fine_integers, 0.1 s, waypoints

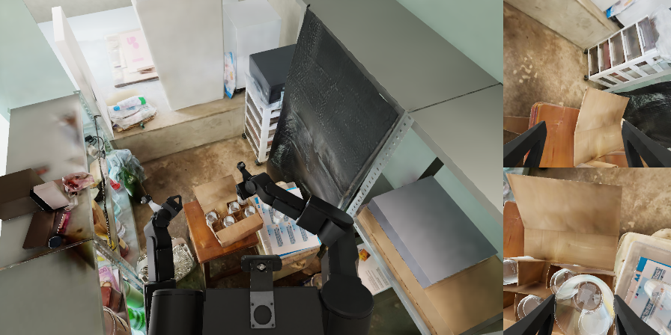R 521 36 151, 29 37 -88, 55 -82 -16, 49. L 478 319 144, 85 -23 -48, 22 -67 71, 66. Camera -110 39 1289, 55 -3 -84, -3 -100 2
52054,3643,15104,-26934,-7689,-5636,4899,47819,31949,14422,21625,7627,11248,6552

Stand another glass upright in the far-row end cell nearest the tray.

52181,3334,13655,-26951,-7891,-5413,3822,47763,32039,14369,21748,7491,11272,6614
